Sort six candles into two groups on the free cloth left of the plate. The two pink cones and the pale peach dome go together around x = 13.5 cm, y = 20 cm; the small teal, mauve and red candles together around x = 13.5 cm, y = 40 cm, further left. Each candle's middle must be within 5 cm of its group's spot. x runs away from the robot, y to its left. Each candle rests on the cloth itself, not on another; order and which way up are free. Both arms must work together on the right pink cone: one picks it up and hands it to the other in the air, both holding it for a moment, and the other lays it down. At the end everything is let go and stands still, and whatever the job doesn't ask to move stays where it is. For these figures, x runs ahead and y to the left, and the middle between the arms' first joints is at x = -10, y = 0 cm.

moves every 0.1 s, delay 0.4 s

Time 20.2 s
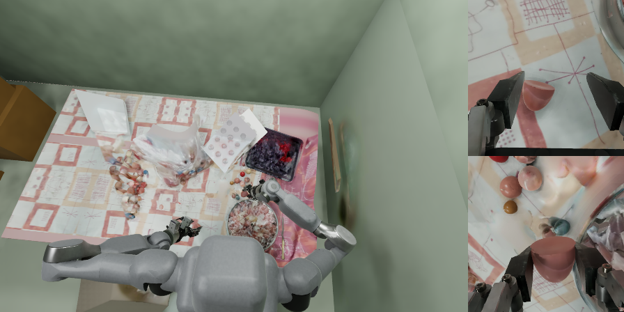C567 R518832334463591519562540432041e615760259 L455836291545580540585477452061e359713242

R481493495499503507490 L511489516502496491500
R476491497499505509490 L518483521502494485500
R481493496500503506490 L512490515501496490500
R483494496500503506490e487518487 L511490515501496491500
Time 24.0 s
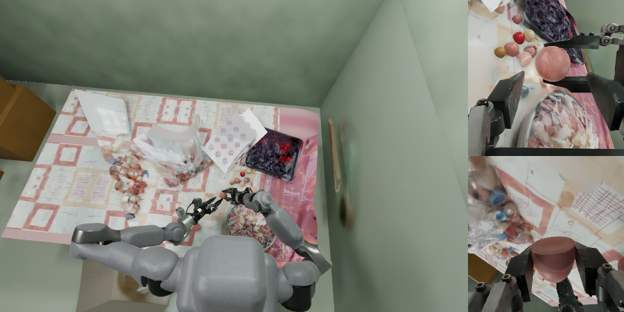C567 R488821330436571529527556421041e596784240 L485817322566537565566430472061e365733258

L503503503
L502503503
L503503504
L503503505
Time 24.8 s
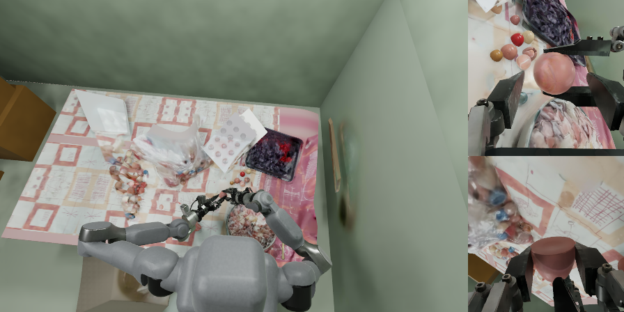C567 R488821330436571529527556421041e596784240 L490819326566537565566430472061e367738260

L500501499500500501460
L501499498500500500462
L501499499500500500462
L501500499500500500462
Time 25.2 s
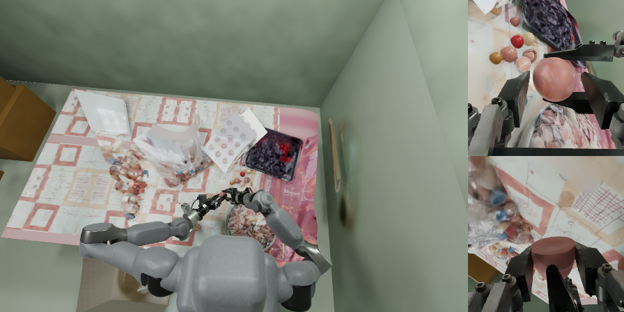C567 R488821330436571529527556421041e596784240 L490820328566537566566430473045e368740259

hold
hold
hold
hold
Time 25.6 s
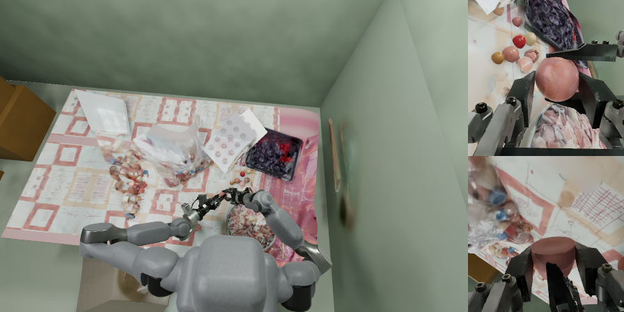C567 R488821330436571529527556421041e596784240 L490820328565537566567431473040e368740259

hold
hold
hold
R500500500500500500529
R500500500500500500529
R500500500500500500525
R500500500500500500510
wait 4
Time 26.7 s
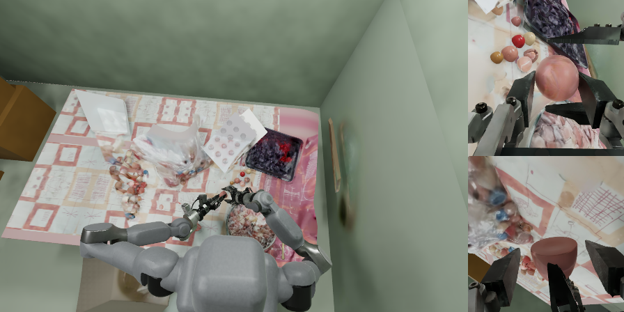C567 R488821330436571529527556421067e596784240 L491820328565537566567431473040e368741259

R510491496 L492498493
R519481492 L484496486
R527480492 L479504484496502506490
R528482492502499499500e511495482 L480510485493504512490
R530488493504497496500e510495482 L481510489493504514490
R529491495506496495500 L482510489493504514490
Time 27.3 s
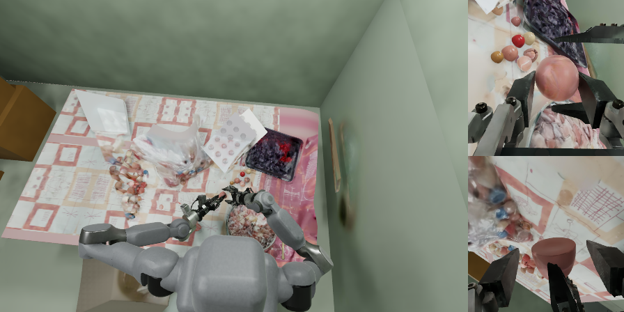C567 R490818328435571528527556421069e598783239 L489819326565537566567431473040e367739258

R531495496506495495500 L481512490494504514490
R531496496505494495500 L481512491494504513490
R532498497505494494500e513490485 L481513490493505513490
R532497497506495494500e510491483 L481513491493504514490
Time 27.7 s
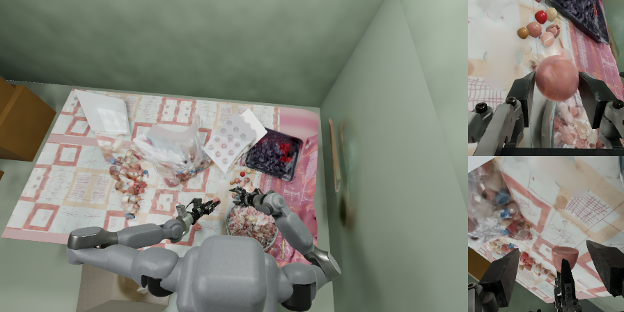C567 R501812325436572529531558425069e604780233 L480825319561555557577440476040e363730254

R531498497506495495500 L481512492494504514490
R532498497506495495500 L482511491494504513490e500502498
R532498496505495495500 L481512491494504513490e501504499
R532498496505495495500e512486483 L482514490493504513490
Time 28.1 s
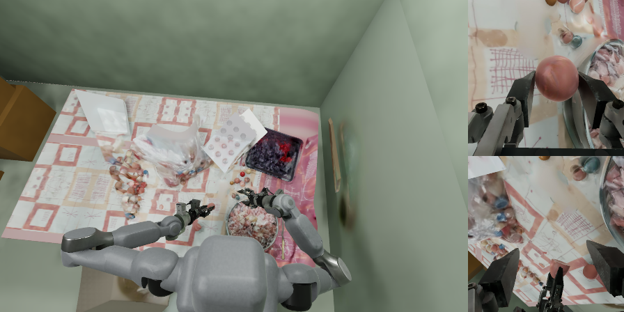C567 R511810324439573529541561432069e611775230 L473831313553571547585452476040e362726252

R532498497506495494500e510486483 L483514489493504513490
R532498496506495494500 L482513492494504513490
R532498496505495494500 L481514492493504514490
R533499496505495494500 L482515492493504514490
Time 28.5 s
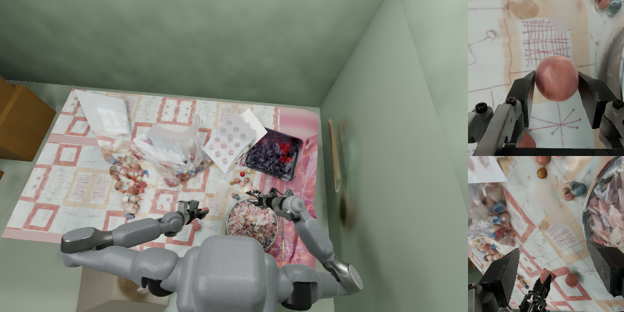C567 R525809322441575531551564442069e618767223 L462838307537586534592471474040e362727253

R532499496505494495500 L485516494493504513490
R533500496505495494500 L487518495493504513490
R534500497505496494500e521458488 L493522500495503510490
R532499495505495495500e522450491 L498525502497502507490
